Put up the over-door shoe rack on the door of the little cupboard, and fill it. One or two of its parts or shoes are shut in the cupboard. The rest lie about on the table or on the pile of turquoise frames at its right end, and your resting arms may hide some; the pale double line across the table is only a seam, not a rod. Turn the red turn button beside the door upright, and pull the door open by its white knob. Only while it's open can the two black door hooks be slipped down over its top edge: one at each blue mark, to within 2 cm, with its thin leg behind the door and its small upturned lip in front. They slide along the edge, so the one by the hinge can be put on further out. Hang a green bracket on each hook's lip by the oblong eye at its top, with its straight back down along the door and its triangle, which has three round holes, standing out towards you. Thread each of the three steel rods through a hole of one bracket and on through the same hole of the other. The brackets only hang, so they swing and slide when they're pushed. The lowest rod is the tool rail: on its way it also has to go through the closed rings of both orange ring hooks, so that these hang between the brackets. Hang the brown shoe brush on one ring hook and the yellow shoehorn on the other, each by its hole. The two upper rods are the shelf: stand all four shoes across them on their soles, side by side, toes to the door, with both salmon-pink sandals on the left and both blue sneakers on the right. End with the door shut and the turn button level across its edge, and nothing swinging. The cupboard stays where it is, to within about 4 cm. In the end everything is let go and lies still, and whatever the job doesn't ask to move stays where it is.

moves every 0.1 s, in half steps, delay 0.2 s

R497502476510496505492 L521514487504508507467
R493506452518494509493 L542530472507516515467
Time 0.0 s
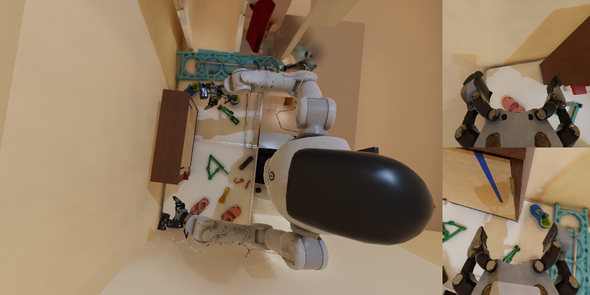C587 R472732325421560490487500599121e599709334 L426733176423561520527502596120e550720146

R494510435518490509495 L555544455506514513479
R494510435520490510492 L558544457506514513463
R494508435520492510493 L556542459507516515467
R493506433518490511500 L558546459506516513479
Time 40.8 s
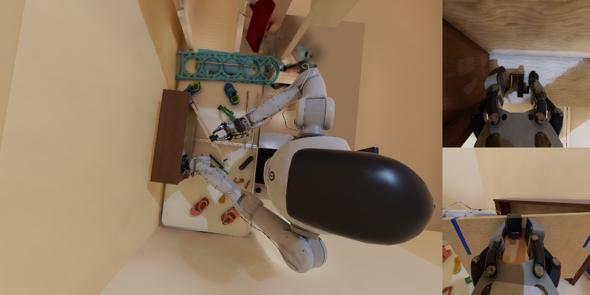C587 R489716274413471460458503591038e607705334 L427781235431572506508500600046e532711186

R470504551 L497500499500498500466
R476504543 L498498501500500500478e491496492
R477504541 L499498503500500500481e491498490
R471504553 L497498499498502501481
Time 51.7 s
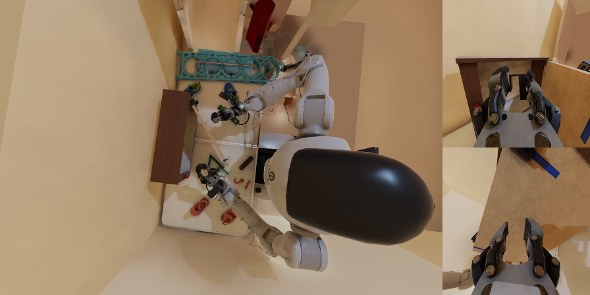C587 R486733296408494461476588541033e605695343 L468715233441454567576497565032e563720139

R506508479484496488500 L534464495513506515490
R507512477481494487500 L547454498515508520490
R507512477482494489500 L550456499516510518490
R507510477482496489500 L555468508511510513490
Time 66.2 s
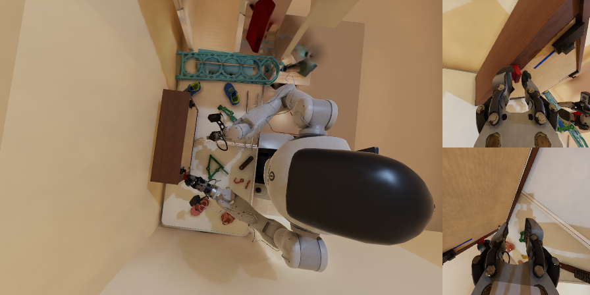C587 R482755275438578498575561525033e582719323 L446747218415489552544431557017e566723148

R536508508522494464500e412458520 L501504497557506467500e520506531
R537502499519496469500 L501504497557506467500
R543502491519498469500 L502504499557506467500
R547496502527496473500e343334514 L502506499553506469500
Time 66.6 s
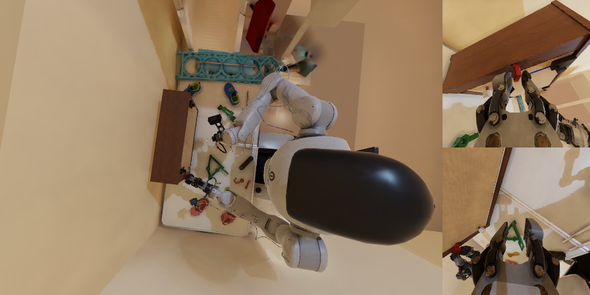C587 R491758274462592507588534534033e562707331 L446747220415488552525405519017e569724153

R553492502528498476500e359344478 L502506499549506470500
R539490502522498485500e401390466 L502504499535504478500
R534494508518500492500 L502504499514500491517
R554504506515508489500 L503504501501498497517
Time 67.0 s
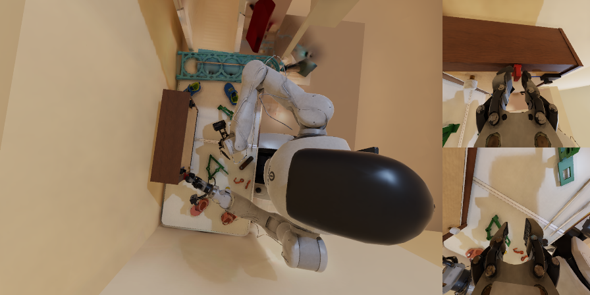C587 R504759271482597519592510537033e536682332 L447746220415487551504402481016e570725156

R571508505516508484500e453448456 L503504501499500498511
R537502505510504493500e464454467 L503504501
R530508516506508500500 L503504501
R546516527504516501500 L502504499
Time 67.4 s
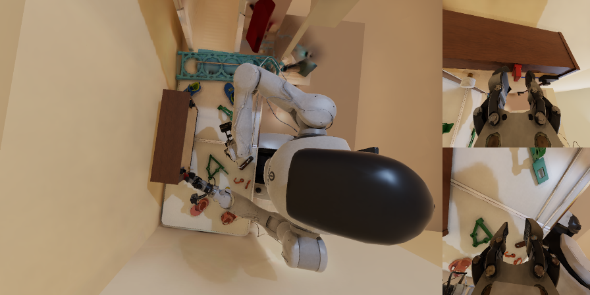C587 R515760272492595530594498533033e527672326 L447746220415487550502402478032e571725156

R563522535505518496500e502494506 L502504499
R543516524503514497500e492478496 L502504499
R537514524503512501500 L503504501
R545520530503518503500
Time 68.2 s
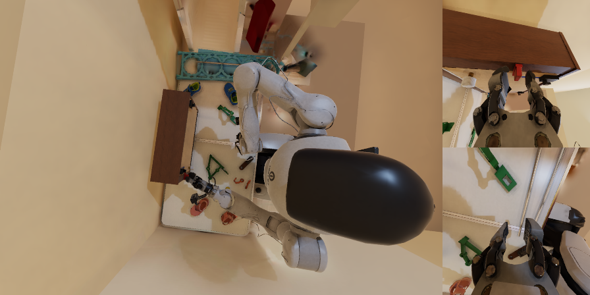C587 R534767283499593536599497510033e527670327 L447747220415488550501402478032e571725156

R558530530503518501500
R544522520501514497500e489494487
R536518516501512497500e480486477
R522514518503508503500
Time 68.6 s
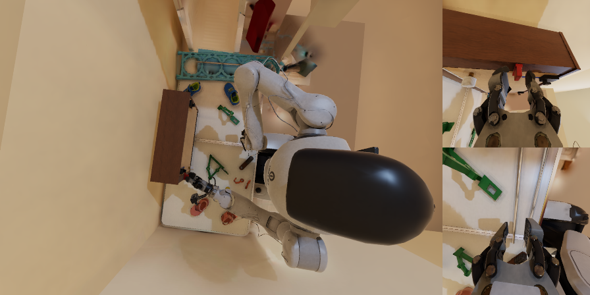C587 R543772288502593537600498498033e528671328 L447747220415488550501402478032e571725156

R526516517503508501500
R524514509500508500500
R519512509500506500500e486492481
R514510506500504500500e480488475
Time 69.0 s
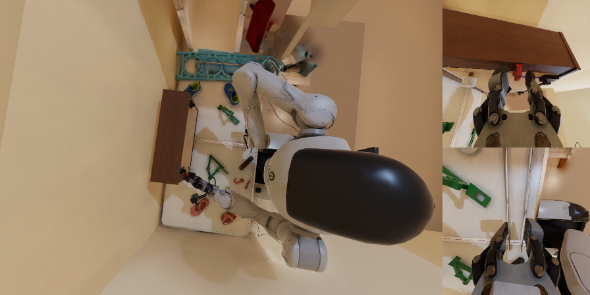C587 R549775291504592539600499492033e526671325 L447747220415488550501402478032e571725156

R507506508503502501500
R508506506503504501500
R510506505501504502500
R511508507500504500500e492494488
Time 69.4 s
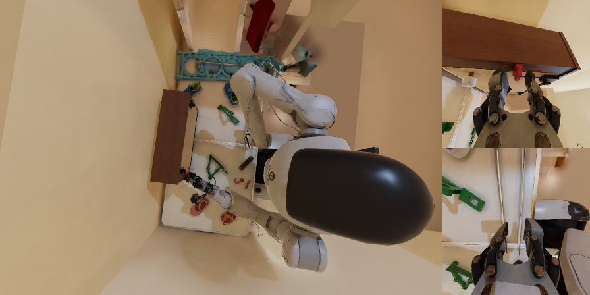C587 R552777292506592539599499488033e524670323 L447747220415488551501402478032e571725156

R508506504e489490485
R497500503
R492500502
R494500500
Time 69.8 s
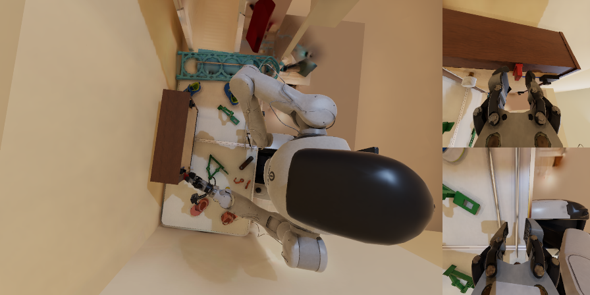C587 R555778293507592539599498486033e523670321 L447747220415488551501402478032e571725156

R496500499
R496500499
R496500499
R496500499
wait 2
L525502486497498503500
L552504473494498506500
L567508466492498507500
L543504478495498504500
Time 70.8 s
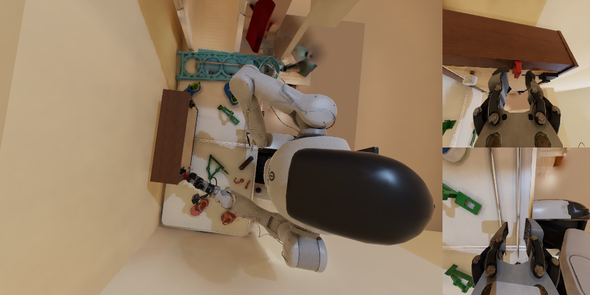C587 R554778293506592539599499486033e523670321 L450747219414487550503402480032e574725155

L542504480488498510509
L556500478478496517509
L552508479481496512506
L555504481483496514507
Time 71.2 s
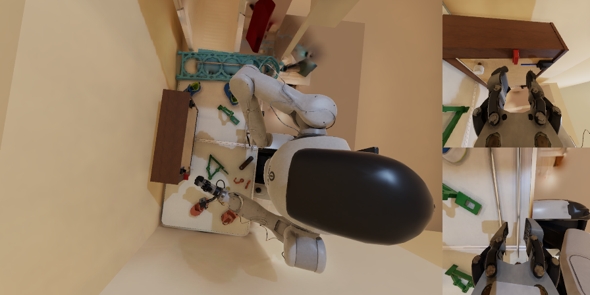C587 R554778293506592539599499486033e523670321 L461748214415485550510401488038e583723151

L562502476479494519507
L554506479483496514500
L552506477483496514507
L559502475476494518506e550480505
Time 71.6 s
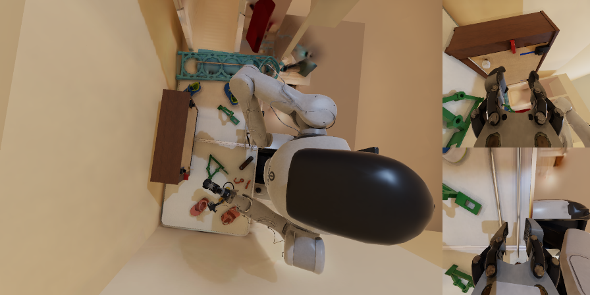C587 R554778293506592539599499486033e523670321 L473749210415482549522402502046e592720149

L552506479481494512500e544482507
L552504477483494514505
L562504476479494519505
L550508478483496512500
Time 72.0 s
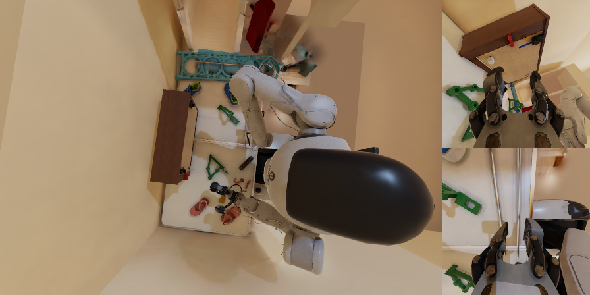C587 R554778293506592539599499486033e523670321 L484750207416479550533407517053e600716149

L550512478480496510500e527480485
L560508477473496519500e527478479
L544508488481498512500
L541512489480498509507
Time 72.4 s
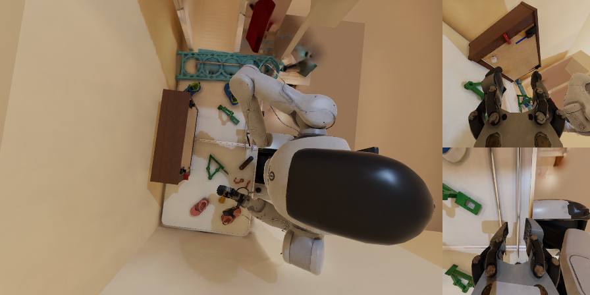C587 R554778293506592539599499486033e523670321 L495751202417477551543416533057e606713148

L548510485471498515507e516480472
L553516483467500515507e513476460
L552518492464504513500
L544518494464502513505
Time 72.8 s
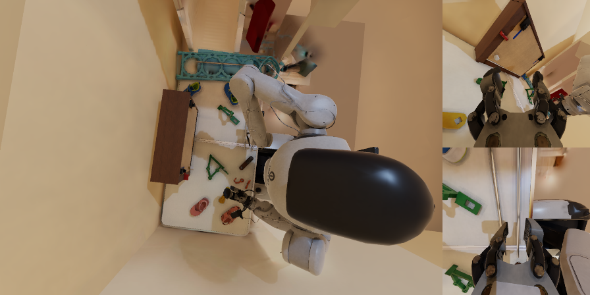C587 R554778293506592539599499486033e523670321 L504753200419478554551428548063e611709145

L538516494464502511500
L530518497463504510505
L527518500463504510500
L520518502463504508505
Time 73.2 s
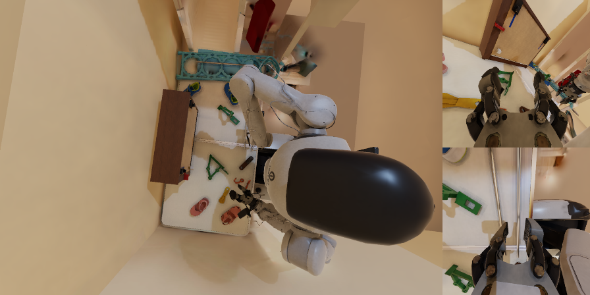C587 R554778293506592539599499486033e523670321 L514757199422487561558448563068e614705141

L516518505462504506500
L511518507462506506505
L507520508463506503500e507484483
L503520510463506501500
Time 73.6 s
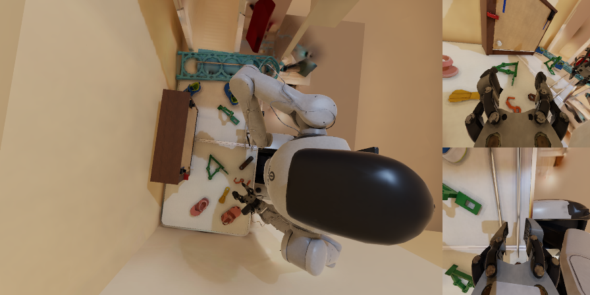C587 R554778293506592539599499486033e523670321 L518762200425501566563470572074e617701139

L503518516463508501500
L501516516463508501500
L498516515465508501500
L500516515464510499500
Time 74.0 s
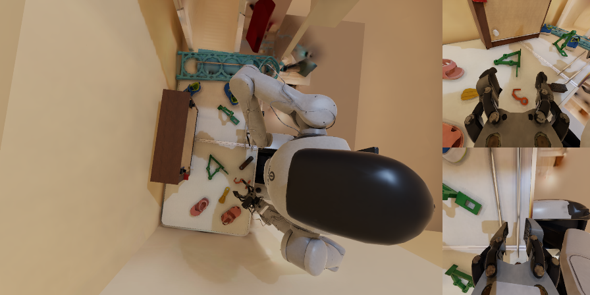C587 R554778293506592539599499486033e523670321 L519768202428519567567492574076e618698137

L500516513464510499500
L500514513465512496500
L500514513467512496500
L499512511467514496500
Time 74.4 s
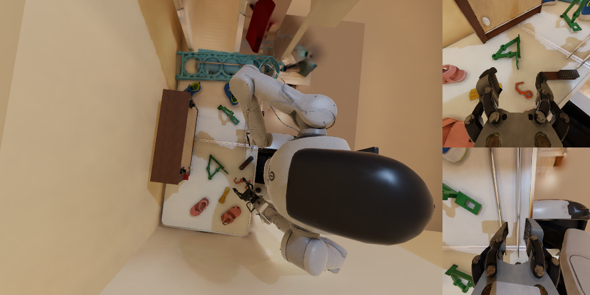C587 R554778293506592539599499486033e523670321 L520773205434539564572510569076e619697136

L499512509467516494500
L496508508468516491500
L496506508470516491500
L495504506471518488500
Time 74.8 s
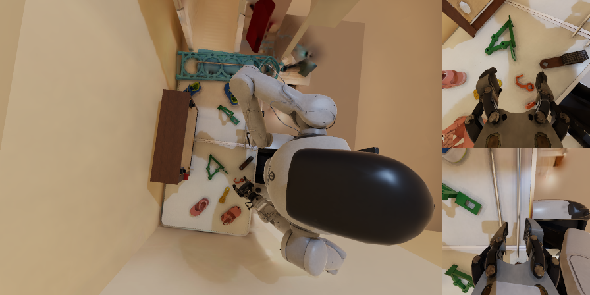C587 R554778293506592539599499486033e523670321 L521778206443559558580522556076e617697135

L497504503473520488500
L494502500476520484500
L495502497478520482500
L492498496478520482500e456538506
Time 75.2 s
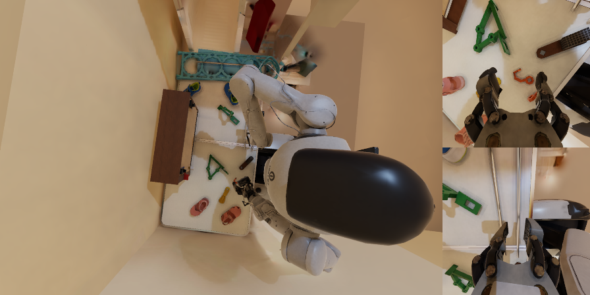C587 R554778293506592539599499486033e523670321 L523781206459576550589522539076e613702135

L492498496479520481500e449540506
L492500496479522481500
L492500496479522481500
L492502496479520481500e433542513
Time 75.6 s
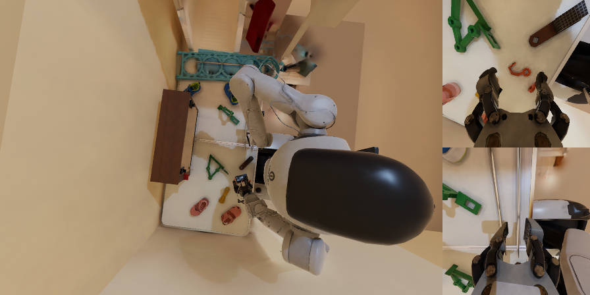C587 R554778293506592539599499486033e523670321 L525783204480589540597511522076e605709136

L494504495479520479500e419538503
L492502494486512490500
L485498500
L496498499
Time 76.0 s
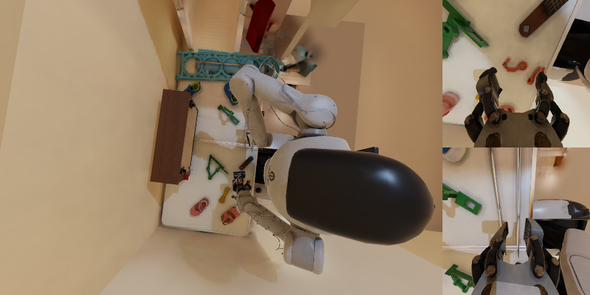C587 R554778293506592539599499486033e523670321 L526784203500596528600498507076e594716140

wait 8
R504530507501502502500 L497524503
R507558517 L496548508
R514558519 L502550508e464500472
R512552513 L504548505e456498461
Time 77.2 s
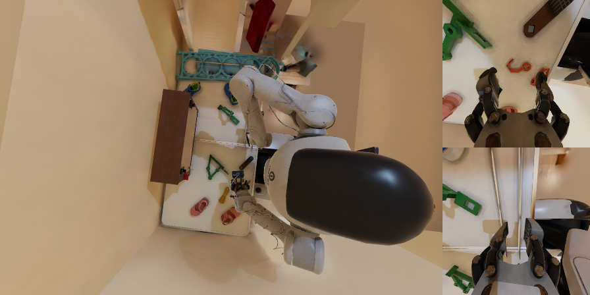C587 R553782294505592538599501485033e523672320 L524786203499596528600499507076e591717139

R508552506 L501552496
R506538505 L503540497
R505520503 L504522499e475496481
R504508501500500500466 L503508501498502501473e479496481
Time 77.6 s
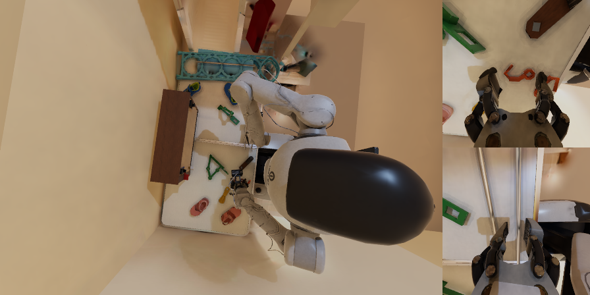C587 R555792296506592539599500485033e524679319 L524796204499596528600499507076e585717135

R504504501500500500466 L503504497498504501473
R498502501500500500479 L504502501500502500483
R500502500500500500493 L504502501500500500485
R501502502500500500493 L504502501500500500485
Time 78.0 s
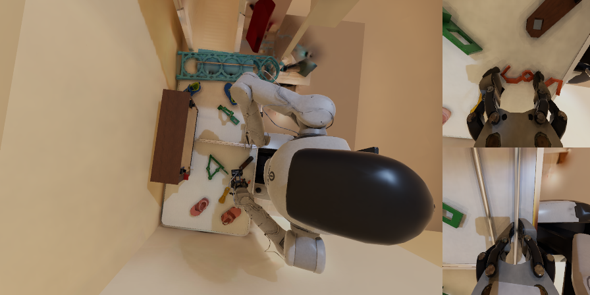C587 R555794296506592539599500485007e525681319 L524797204499596528600499507065e582717133

R501502502500500500493 L504502501499500498485
R500476500 L501480510
R500452500 L496458520
R501438502e502460525 L488444529
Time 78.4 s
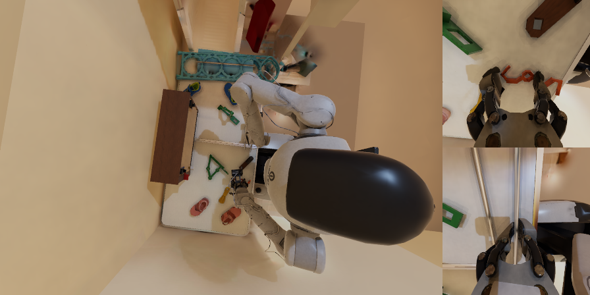C587 R555793296506592539599500485007e525680319 L524797204499596527600499507065e582717133

R501438502e503458524 L488444527e471502494
R500462500 L491466518e473500488
R500486500 L495490506
hold
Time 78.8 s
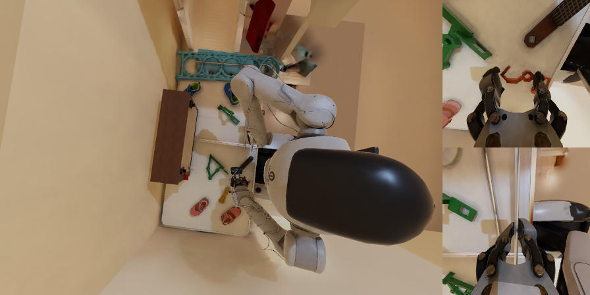C587 R555783296506592539599500485007e525673322 L523787209500596528600498507065e580718135

hold
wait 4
L493486525509492501490
L487470552517484501490
L486462563520482502490
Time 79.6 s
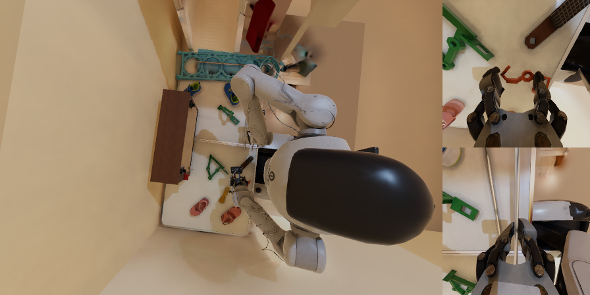C587 R555781296506592539599500485007e525672323 L522786210499596528600499508065e579718135

L484452549521484500490
L482440537524486497490e498500501
Re492494488 L477440528522486497490e494500495
Re489492487 L476438522522484497490
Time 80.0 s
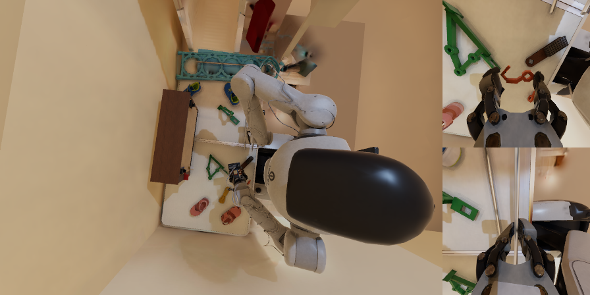C587 R555781296506592539599500485007e524672323 L520778221496591541598496519065e581719138

L477432520526482496490
L481444514522486495490
L484450509523486495490e507494487
L483444507529480493490e514490483
